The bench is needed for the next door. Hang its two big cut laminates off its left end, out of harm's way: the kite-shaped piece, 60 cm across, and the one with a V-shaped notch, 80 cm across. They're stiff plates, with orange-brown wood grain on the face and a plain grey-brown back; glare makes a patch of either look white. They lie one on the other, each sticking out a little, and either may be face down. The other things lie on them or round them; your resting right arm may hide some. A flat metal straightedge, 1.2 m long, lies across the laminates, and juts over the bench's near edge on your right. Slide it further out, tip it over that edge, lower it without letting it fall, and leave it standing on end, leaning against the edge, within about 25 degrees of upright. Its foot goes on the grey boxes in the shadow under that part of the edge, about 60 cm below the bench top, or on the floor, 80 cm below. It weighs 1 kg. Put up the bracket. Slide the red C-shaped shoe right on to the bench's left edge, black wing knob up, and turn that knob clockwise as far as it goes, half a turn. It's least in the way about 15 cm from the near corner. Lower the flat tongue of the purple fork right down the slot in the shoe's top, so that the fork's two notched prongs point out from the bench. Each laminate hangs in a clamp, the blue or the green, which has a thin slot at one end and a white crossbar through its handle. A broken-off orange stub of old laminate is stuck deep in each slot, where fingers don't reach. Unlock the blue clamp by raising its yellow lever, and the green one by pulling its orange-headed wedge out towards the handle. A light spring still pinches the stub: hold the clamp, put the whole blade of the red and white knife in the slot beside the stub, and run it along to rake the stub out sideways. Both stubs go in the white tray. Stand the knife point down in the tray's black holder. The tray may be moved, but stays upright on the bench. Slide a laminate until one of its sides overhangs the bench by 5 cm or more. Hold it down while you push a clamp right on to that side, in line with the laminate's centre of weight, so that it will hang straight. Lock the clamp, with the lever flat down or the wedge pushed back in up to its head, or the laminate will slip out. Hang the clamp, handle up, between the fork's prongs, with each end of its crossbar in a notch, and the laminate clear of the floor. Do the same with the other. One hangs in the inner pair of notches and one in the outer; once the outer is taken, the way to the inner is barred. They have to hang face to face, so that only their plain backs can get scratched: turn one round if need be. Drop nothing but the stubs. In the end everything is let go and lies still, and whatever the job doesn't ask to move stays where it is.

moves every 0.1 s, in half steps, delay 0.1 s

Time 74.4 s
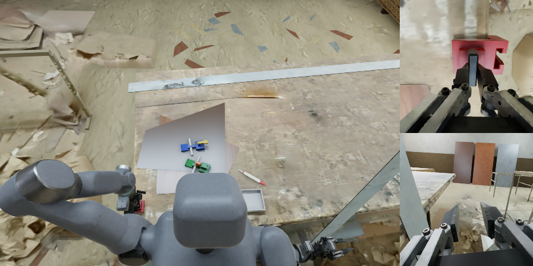C555 R677764289599499515515482403033e586720200 L431773332499600499400499493012e412618294

L508500503
L508500503
L508500503
L508500503
L508500503
L508500503
L508500503501494497490
L510500504501490497490
L510500504501488497490
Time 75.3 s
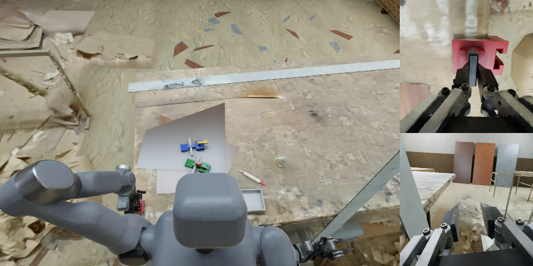C555 R677764289599499515515482403033e586720200 L431773332499600499401499489012e412618294

L513500506501488497490
L513500506501494497490
L511500506
L510500504
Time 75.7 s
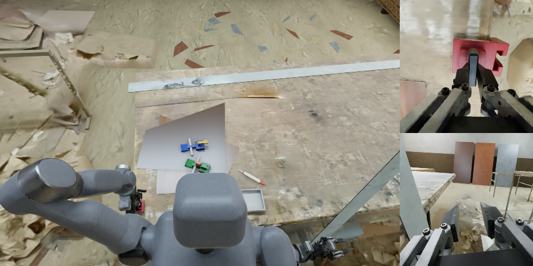C555 R677764289599499515515482403033e586720200 L431773332499600499401499484012e413617295

L510500504
L511500506
L511500506
L510500504
L510500504
L510500504
L510500504
L511500506
L511500506
L510500504
L511500506501468497490
L511500506501436497490
L511500506501428497490
L511500506504430499490
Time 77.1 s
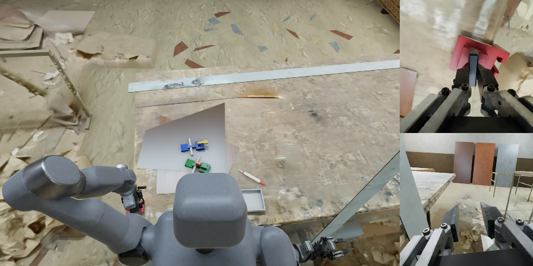C555 R677764289599499515515482403033e586720200 L431773332499600498414499449012e415616296

L511500506504430499490e493504499
L511500506503430497490e483508496
L511500506503430497490
L509500507501430497490
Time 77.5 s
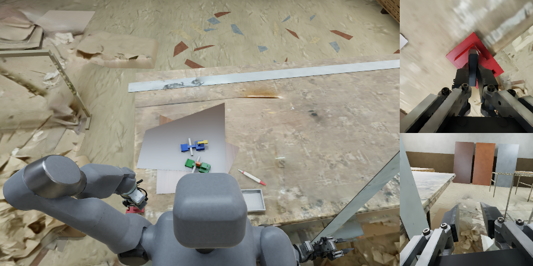C555 R677764289599499515515482403033e586720200 L431773333499600499453499412012e414617296

L509500507501430497490
L509500507503428497490e466518485
L509500507503430497490e458522482
L511500506503430497490
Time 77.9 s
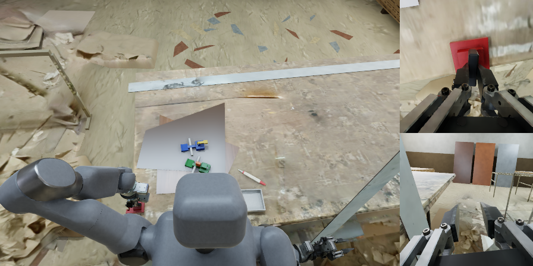C555 R677764289599499515515482403033e586720200 L431773333500600500506500400012e410619295

L509500507502430499490
L509500507502430499490
L511500506503460497490
L511500506503492497490e510494503
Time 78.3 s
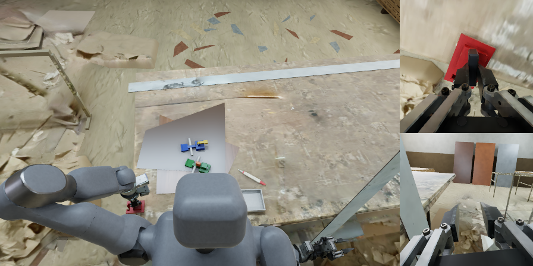C555 R677764289599499515515482403033e586720200 L431773333499600500549501413012e405622293

L508500503e516490507
L507500501
L507500501
L507500501
